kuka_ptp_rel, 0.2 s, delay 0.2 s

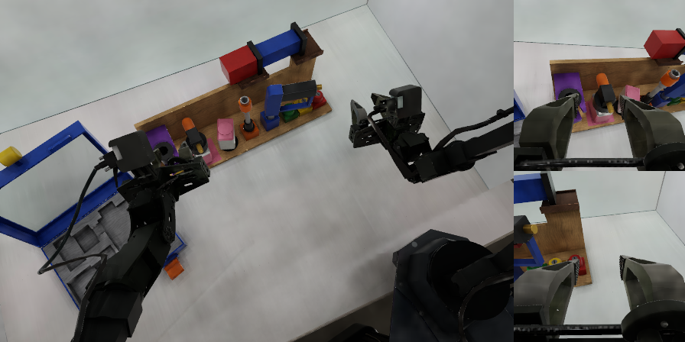R joints -17 16 65 -2 -61 2, 377 -385 141, 91 -23 -35, -26 -97 -3, 43. L joints -33 13 31 -24 -14 3, 455 28 202, 77 -36 -52, -29 -93 22, 48. Camera 153 15 763, 31 -17 -94, -51 -86 -1

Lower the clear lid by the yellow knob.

L: PTP_REL {A1 1.41, A2 -1.06, A3 0.03, A4 -0.47, A5 1.71, A6 0.63}
L: GRIP(47.8)
